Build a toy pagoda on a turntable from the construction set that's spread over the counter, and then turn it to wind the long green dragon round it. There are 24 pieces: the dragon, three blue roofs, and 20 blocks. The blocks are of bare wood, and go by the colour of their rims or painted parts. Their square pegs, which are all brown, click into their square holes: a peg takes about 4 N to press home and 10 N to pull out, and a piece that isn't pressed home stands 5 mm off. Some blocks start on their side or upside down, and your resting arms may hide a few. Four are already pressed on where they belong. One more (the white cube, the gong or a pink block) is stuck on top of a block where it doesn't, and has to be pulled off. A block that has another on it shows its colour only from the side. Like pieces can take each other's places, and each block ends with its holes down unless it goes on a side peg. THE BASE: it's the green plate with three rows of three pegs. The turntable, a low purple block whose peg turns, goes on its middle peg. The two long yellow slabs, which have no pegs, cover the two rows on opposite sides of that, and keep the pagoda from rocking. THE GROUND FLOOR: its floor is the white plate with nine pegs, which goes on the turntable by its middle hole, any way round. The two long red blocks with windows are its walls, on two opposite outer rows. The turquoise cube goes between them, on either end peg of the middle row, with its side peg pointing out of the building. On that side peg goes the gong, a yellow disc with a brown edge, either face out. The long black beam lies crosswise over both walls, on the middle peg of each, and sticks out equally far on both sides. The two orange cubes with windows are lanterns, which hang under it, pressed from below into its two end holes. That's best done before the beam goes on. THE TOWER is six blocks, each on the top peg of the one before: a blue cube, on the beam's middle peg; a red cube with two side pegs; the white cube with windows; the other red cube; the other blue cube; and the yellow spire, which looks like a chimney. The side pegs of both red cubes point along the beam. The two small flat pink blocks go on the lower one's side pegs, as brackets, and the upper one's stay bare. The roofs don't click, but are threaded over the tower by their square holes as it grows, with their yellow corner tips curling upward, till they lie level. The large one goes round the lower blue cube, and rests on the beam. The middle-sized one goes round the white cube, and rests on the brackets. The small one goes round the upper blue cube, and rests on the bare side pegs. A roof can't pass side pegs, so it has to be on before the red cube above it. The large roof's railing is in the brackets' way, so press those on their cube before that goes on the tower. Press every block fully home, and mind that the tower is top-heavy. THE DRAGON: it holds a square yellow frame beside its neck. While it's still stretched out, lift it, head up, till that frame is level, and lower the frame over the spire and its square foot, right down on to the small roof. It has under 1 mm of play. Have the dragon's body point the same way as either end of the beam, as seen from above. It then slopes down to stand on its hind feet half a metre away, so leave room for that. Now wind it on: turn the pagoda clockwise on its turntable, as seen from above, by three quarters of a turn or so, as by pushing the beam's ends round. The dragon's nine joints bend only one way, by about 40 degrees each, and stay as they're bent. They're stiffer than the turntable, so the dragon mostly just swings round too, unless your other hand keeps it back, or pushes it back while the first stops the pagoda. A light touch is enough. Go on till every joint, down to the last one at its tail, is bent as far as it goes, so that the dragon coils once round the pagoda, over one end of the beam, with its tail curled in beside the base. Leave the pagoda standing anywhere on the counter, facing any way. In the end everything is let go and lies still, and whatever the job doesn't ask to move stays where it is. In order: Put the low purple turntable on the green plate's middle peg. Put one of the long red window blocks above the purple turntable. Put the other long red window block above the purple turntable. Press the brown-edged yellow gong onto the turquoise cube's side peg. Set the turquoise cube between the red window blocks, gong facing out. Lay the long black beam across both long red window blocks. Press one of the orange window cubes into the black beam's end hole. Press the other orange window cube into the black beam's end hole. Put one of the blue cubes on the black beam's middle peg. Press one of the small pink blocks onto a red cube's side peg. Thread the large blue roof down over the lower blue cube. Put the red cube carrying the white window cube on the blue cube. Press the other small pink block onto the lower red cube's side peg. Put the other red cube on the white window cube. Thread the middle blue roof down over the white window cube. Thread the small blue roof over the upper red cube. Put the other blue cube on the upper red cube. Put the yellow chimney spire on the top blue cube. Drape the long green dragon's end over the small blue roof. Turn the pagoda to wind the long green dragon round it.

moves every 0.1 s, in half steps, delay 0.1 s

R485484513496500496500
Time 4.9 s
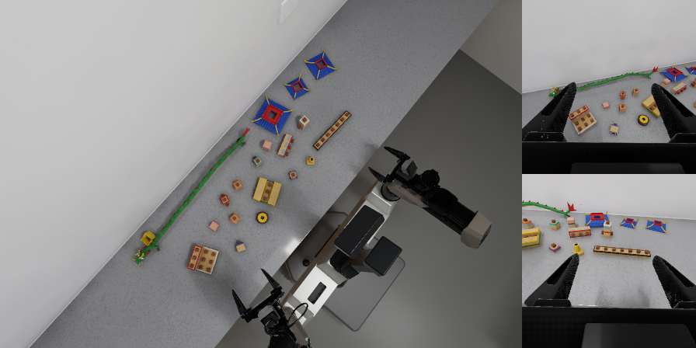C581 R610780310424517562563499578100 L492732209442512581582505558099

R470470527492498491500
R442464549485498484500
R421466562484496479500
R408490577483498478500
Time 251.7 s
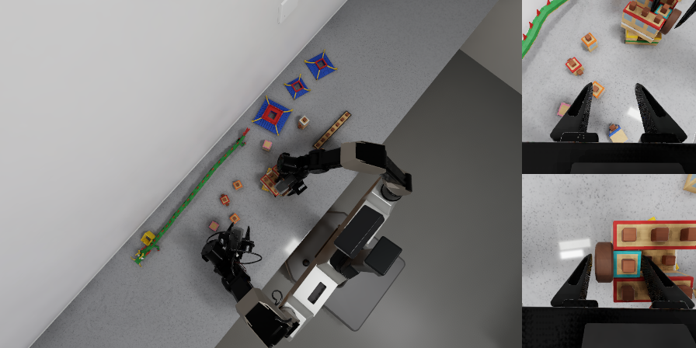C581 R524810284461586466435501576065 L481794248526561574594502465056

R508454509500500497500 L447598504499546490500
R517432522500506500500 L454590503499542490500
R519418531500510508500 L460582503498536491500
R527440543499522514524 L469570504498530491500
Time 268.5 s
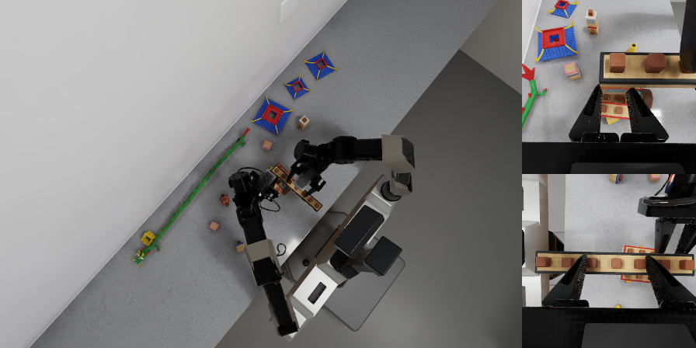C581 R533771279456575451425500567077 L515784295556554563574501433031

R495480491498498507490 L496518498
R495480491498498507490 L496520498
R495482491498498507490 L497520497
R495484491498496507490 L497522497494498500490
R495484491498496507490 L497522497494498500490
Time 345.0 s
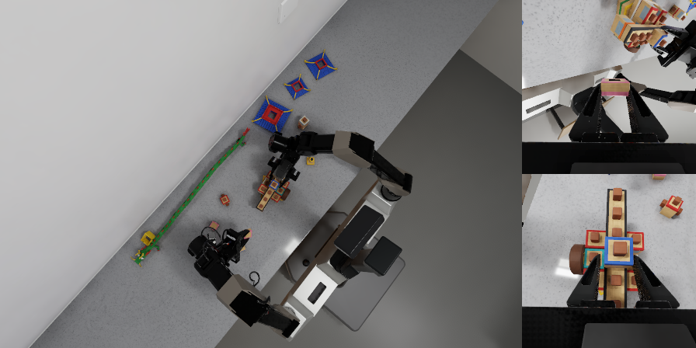C581 R515800287460565435415500553045 L490785240558565549506437577031

hold
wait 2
R505480509
R512460519
R512442540501508501500
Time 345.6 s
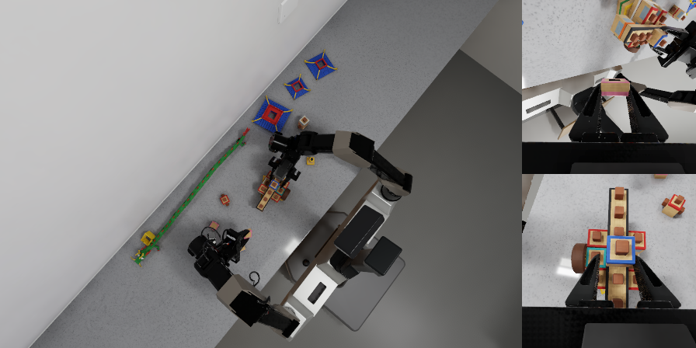C581 R517798288461565435415501552045 L490785240558565549506437577031

R512434556500516503500
R507458568500530503540
R503486575500540500540
R502506587501550499537
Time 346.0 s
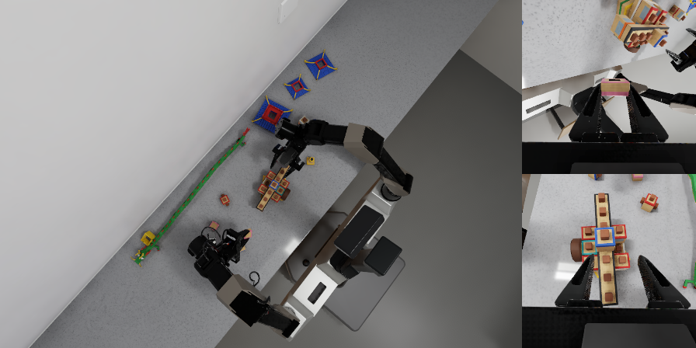C581 R517788300448564443426500567079 L490785240558565549506437577031

R503512596500556500518
R506512597500554500507
R506510594501552501500
R502516589501552501500
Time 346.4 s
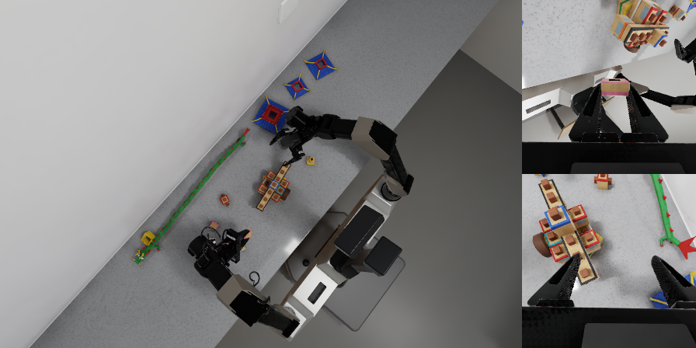C581 R517791319431564467457500590096 L490785240558565549506437577031

R502522589500552500500
R503526594500554500500
R504530598500556500500
R504536598500556500500
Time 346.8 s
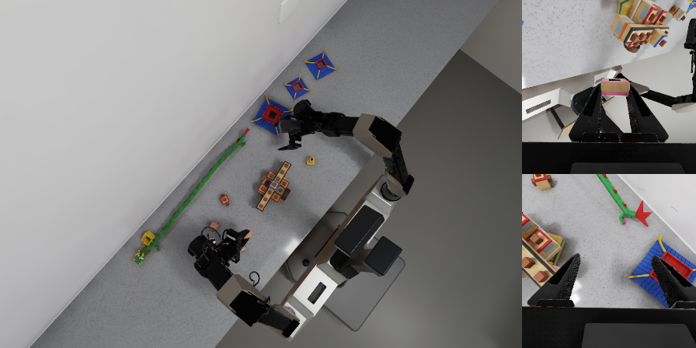C581 R517795338423564496495500600096 L490785240558565549506437577031

R504544598500556500500
R503548594500556500500
R503548591499554499500
R501540574499542499500
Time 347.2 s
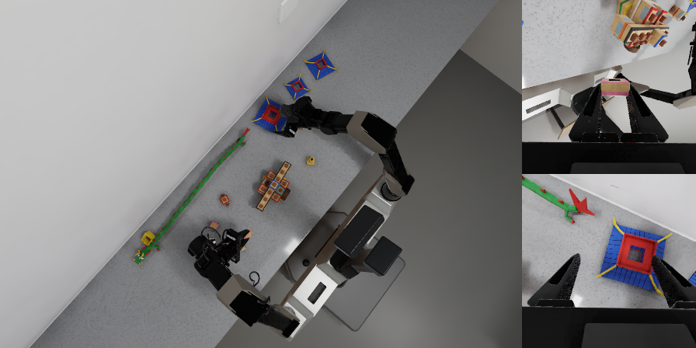C581 R518804357429565526535501594096 L490785240558565549506437577031

R499532559500532500500
R498514534501518501500
R498502513
R498498504
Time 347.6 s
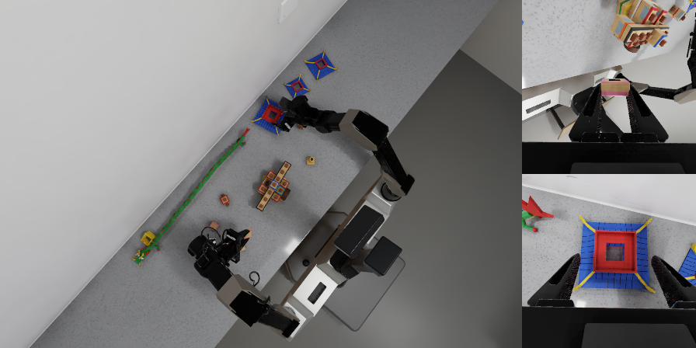C581 R518808364433565536548501588096 L490785240558565549506437577031

R498498504
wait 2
R500496503
R500496503
hold
R491514508
R482528513501502501500
R481540512
R484546509
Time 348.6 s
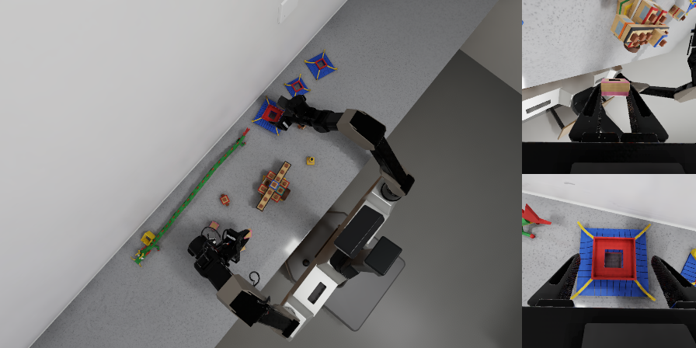C581 R515811366433564537549501587096 L490785240558565549506437577031

R485532508
R487522506
R491510502
R496502501
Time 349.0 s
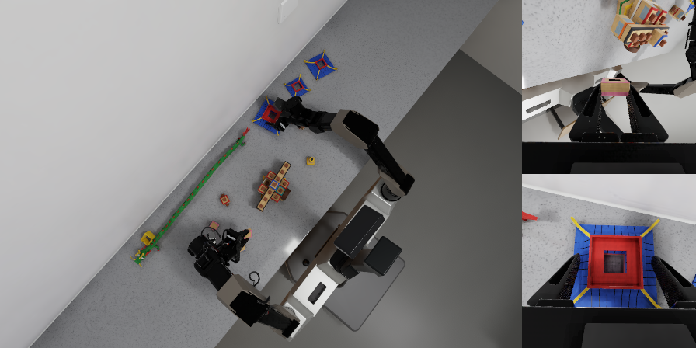C581 R513816367433564537549501587096 L490785240558565549506437577031

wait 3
R499502499
R497504497
R499504499
R500504497
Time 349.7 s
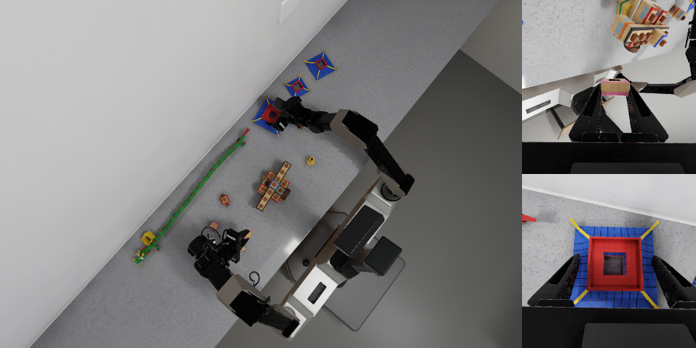C581 R513816367433564537549501587096 L490785240558565549506437577031

hold
hold
hold
hold
R500500500500500500460
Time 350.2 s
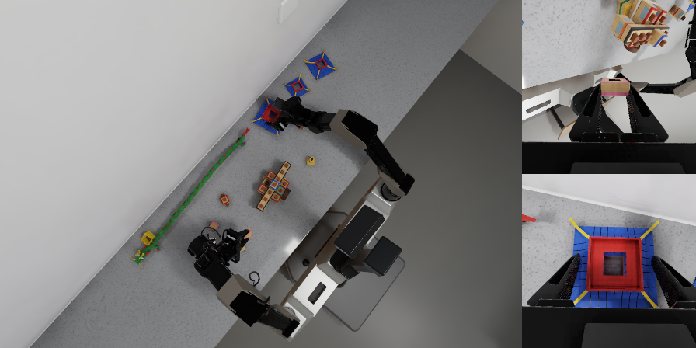C581 R513816367433564537549501587096 L490785240558565549506437577031

R500500500500500500460
R500500500500500500460
R500502500500500500460
R500500500500500500460
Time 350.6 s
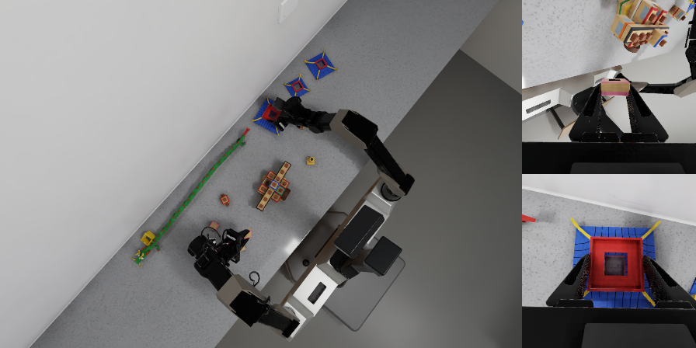C581 R513816367433564537549500587071 L490785240558565549506437577031

R500500500500498500460
R500480500
R500462500
R499444499
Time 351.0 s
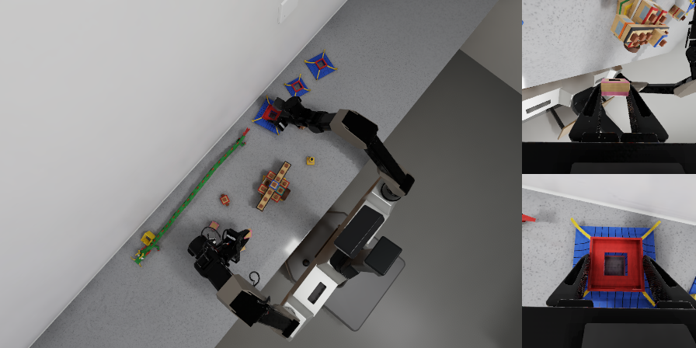C581 R513815367434566537549501587071 L490785240558565549506437577031

R496434501
R496456501
R497482500
R501498499
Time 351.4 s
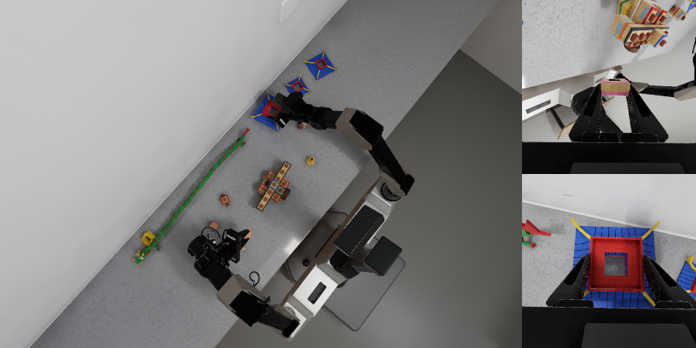C581 R513806368432563538549500587071 L490785240558565549506437577031

hold
hold
hold
hold
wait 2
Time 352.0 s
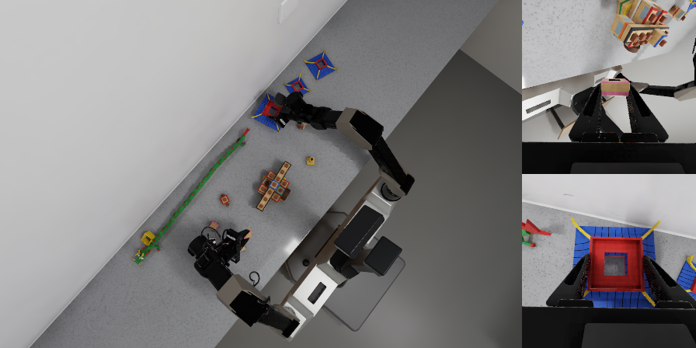C581 R513806368433564537549500587071 L490785240558565549506437577031

R505482488
R510462478
R510438469501502501490
R510432467
R508434458499500501490
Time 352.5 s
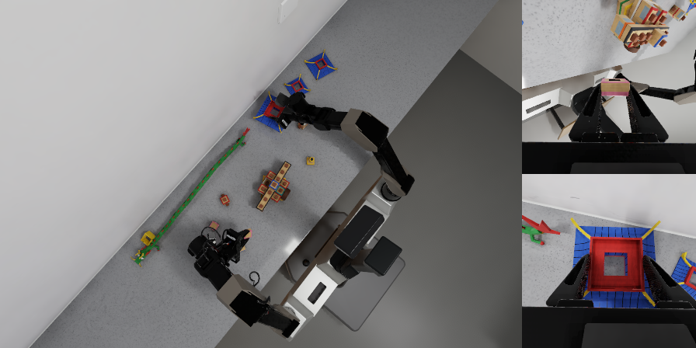C581 R515798363433564538549500587071 L490785240558565549506437577031

R507436451
R501430426497500497490
R496422405
R487428383497500500490
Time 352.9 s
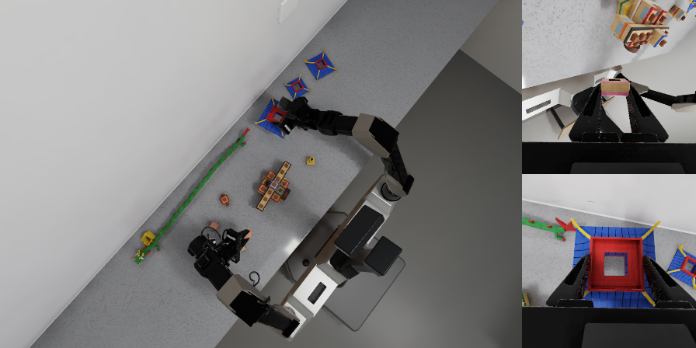C581 R517788350437568537551501586071 L490785240558565549506437577031

R482434377499500501490
R479454368
R480470366499498499490
R482484366500500500490
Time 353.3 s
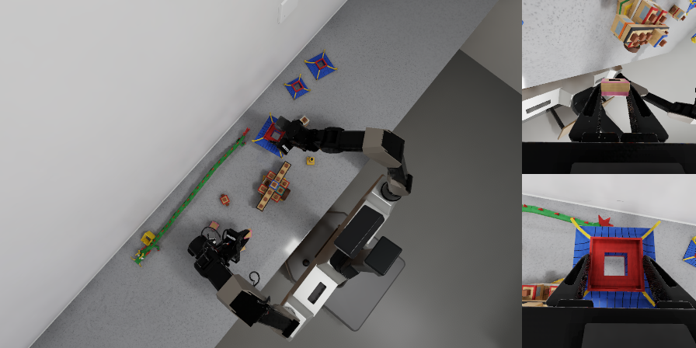C581 R514778327438568538553501585071 L490785240558565549506437577031

R482490369
R490500378
R495506386501498501490
R502506400504498504490
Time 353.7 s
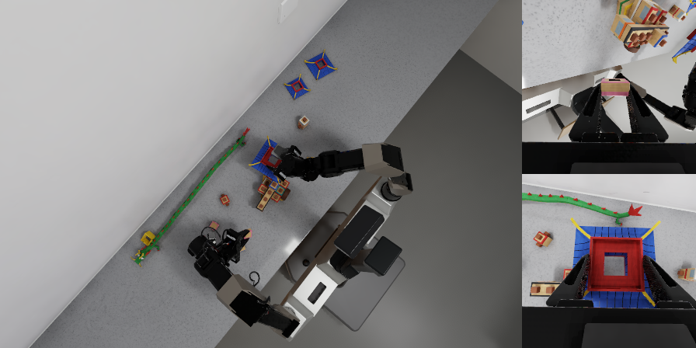C581 R512777304437567540554501584071 L490785240558565549506437577031

R506504404504496504490
R507516432
R504524456503498503490
R503530479
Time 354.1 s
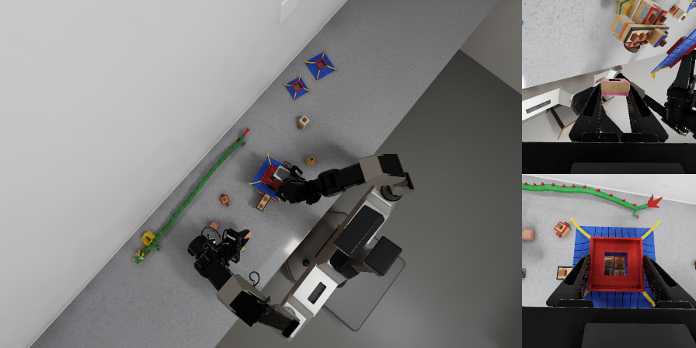C581 R512779290434564540552501585071 L490785240558565549506437577031

R502532490
R500518497
R499506499
hold
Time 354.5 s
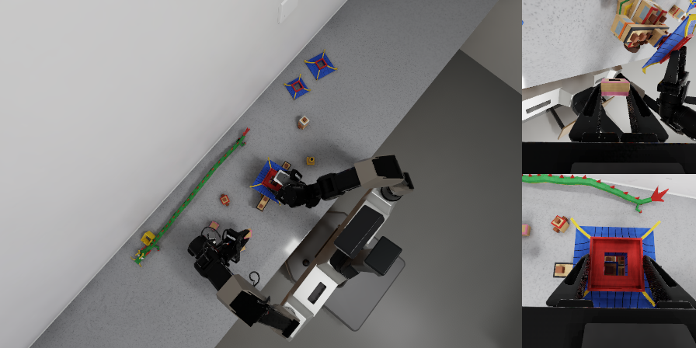C581 R513783289435565540553500585071 L490785240558565549506437577031

hold
hold
hold
hold
hold
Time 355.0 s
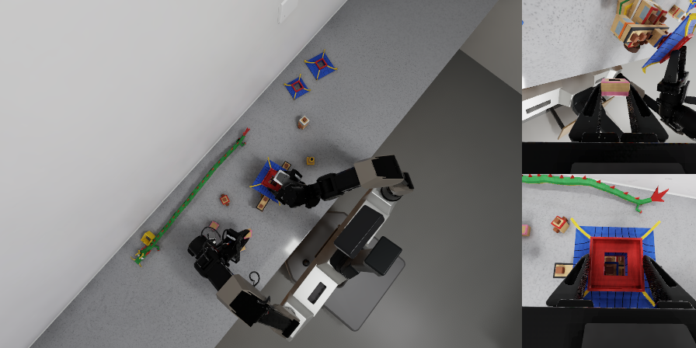C581 R513783289435564540553500585071 L490785240558565549506437577031

hold
R502500493
R503502489499502501490
R504504486
R505506488
R503506492
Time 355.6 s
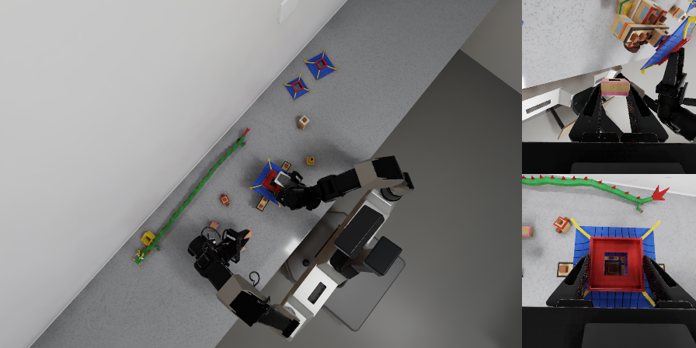C581 R513783287435564541554502584071 L490785240558565549506437577031

R502504496
hold
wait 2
R501504501
R501508501
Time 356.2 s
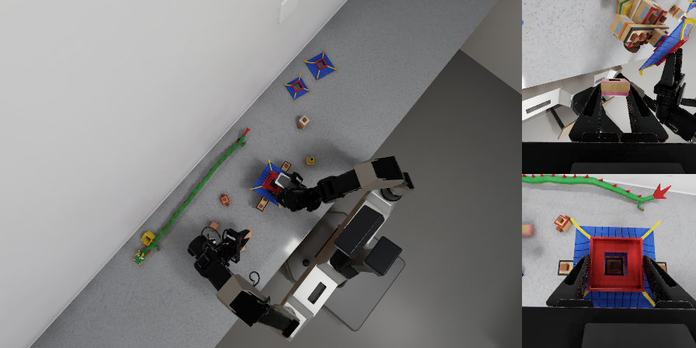C581 R513784287435564541554502584071 L490785240558565549506437577031

R503512500
R503514500
R499512501
R494510502
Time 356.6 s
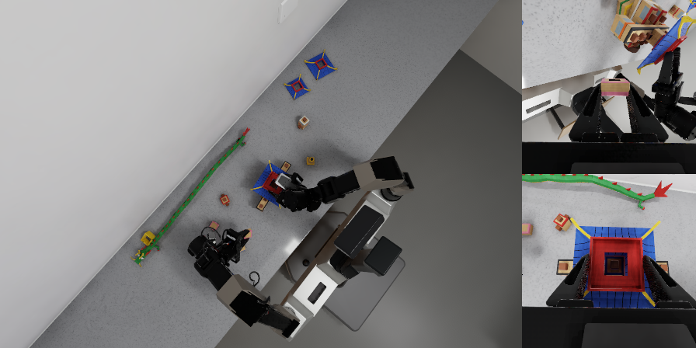C581 R513785287434563541554502584071 L490785240558565549506437577031

R500508506
R505506506
R506504500
R509504495
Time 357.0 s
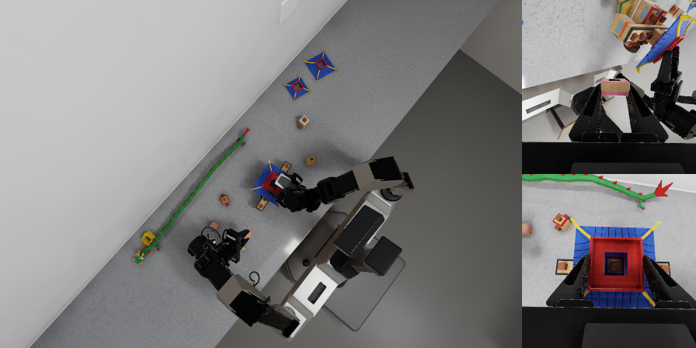C581 R513786287434563541554502584071 L490785240558565549506437577031

R503502495
R499502496
R499502499
R501504501
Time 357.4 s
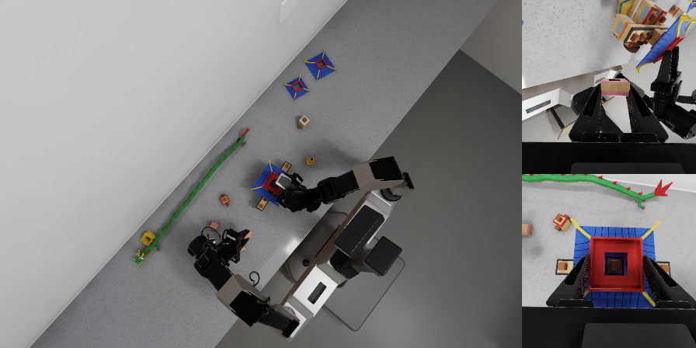C581 R513786287434563541554502584071 L490785240558565549506437577031

R503504503
R503504503
R503504500
R503504500
R503504503
R503504503
R503504503
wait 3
R501514499
R501524499500502497490
R499530499
R499536499
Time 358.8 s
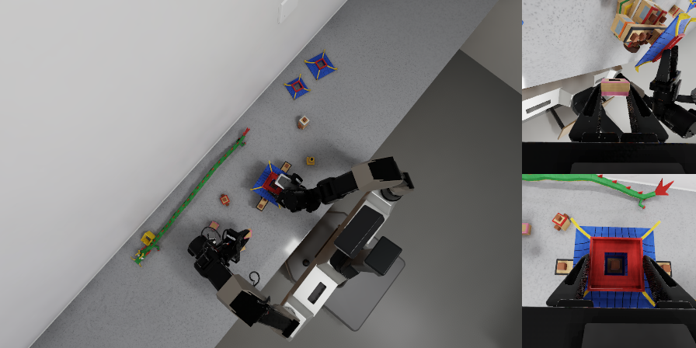C581 R513788287435564542555501584071 L490785240558565549506437577031

R501530499
R501524499
R500512500
R500508500
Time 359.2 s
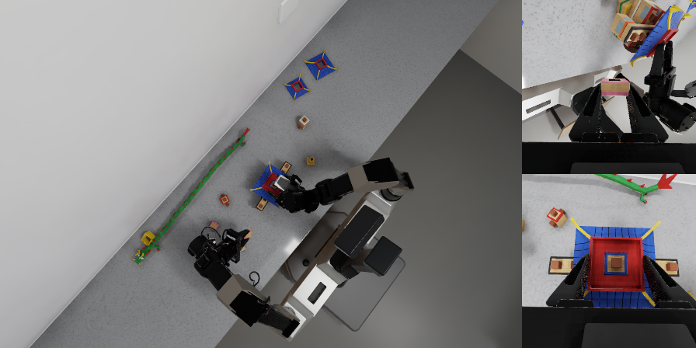C581 R513792287435564542555501584071 L490785240558565549506437577031

R500504500
R500504497
R500504497
R500504500
hold
R500504500
R499504499
R499504499
R500504500
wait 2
R501502499
R501500499
R500500500500500500516
R500498500500500500516
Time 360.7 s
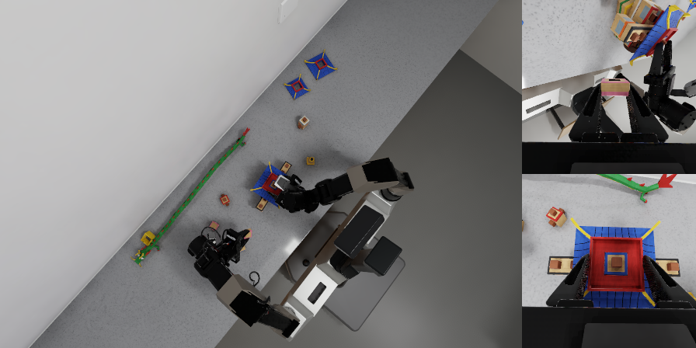C581 R513792287435564542555501584072 L490785240558565549506437577031

R500498500500500500513
hold
hold
hold
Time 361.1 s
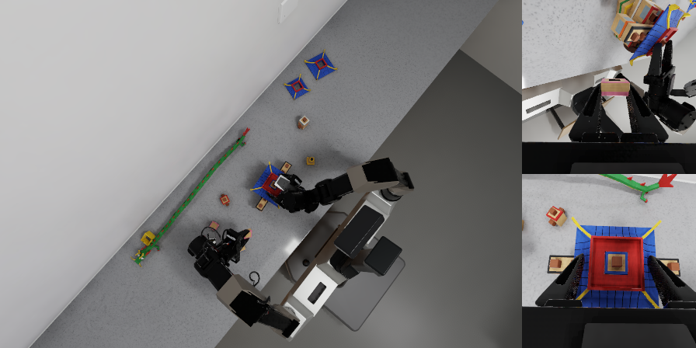C581 R513792287435564542555501584086 L490785240558565549506437577031

hold
R509480495
R519460488
R531444499500492503500
R538436509500484506500
R544468555500472503500
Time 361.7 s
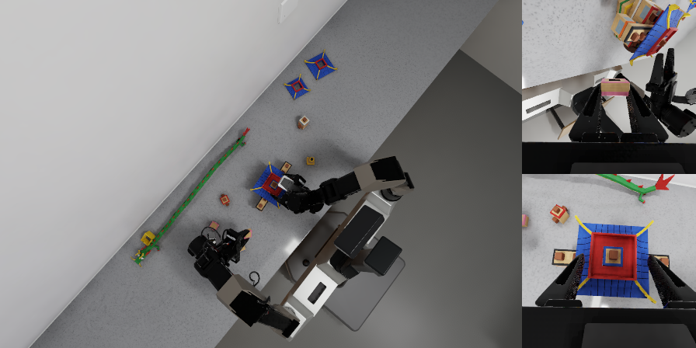C581 R518786286434564539551500586086 L490785240558565549506437577031

R544504592499460501500
R547524619500466500470
R547524610500468500470
R543522606500464500482
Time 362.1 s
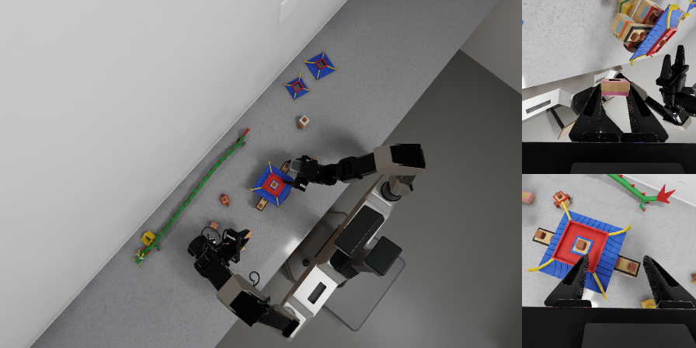C581 R525786300425565517523501597066 L490785240558565549506437577031

R544522613501464501500
R548528629501462501500
R553532638500456500500
R555544643499456496500
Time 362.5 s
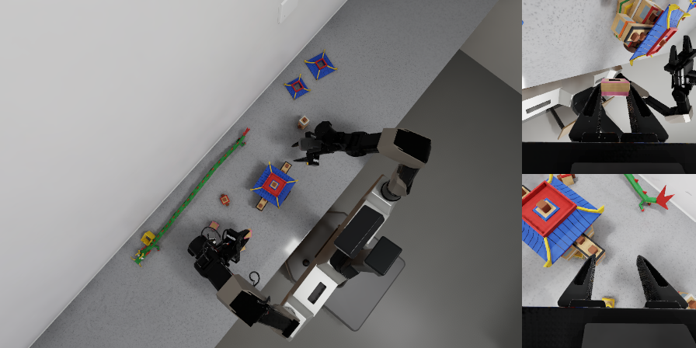C581 R536792322424563486482500598056 L490785240558565549506437577031

R551544645500458497500
R542542623499466499500
R535540605497472497500
R525532579497476497500
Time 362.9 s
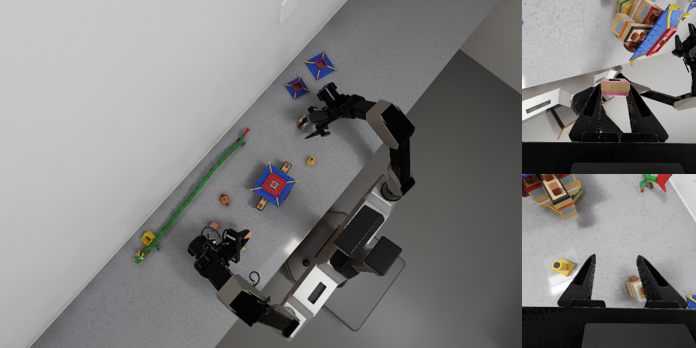C581 R545800344432564464453500588056 L490785240558565549506437577031

R519528566499482499500
R515528553500484500500
R514526549500486500500
R514530543499486499500
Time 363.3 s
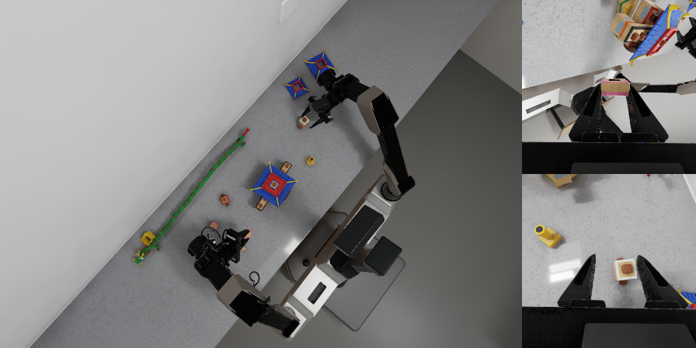C581 R549805354438564454441500581056 L490785240558565549506437577031

R513534542500488500500
R507524529
R502510514
R500496503
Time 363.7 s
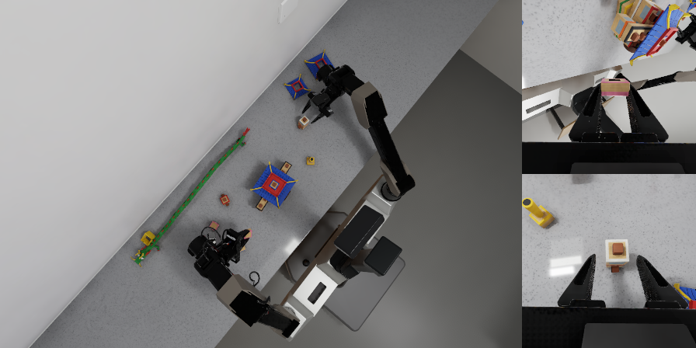C581 R550810359441564451437502577056 L490785240558565549506437577031

R500496503
hold
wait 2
R495516497500496500500
R488532492
